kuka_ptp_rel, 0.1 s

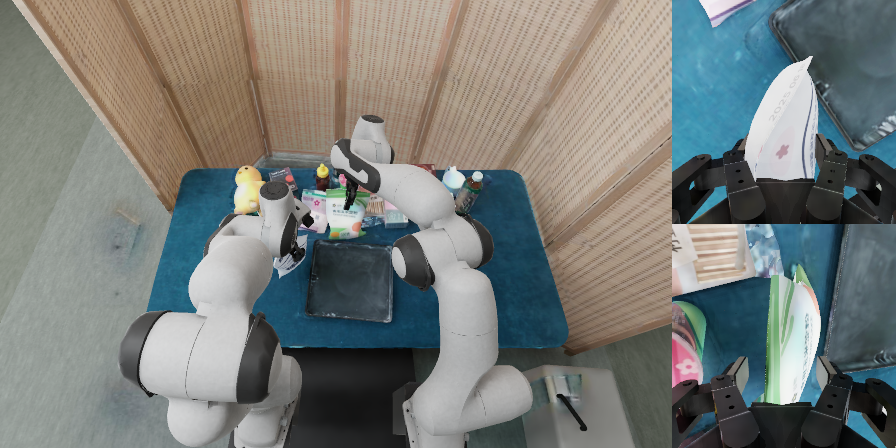R joints 17 45 6 -74 12 108 61, 635 50 133, -25 18 -95, -97 -3 25, 61. L joints 6 -16 -10 -154 -4 138 -9, 396 222 173, -1 0 -100, -59 -81 1, 53. Camera -88 47 1193, 51 3 -86, 7 -100 1

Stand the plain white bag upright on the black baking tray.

R: PTP_REL {A1 0.01, A2 0.00, A3 -0.01, A4 0.02, A5 -0.02, A6 -0.07, A7 -0.01}
R: GRIP(60.8)
L: PTP_REL {A1 -0.50, A2 -0.06, A3 -1.60, A4 0.06, A5 -0.81, A6 0.00, A7 -4.35}
L: GRIP(12.4)
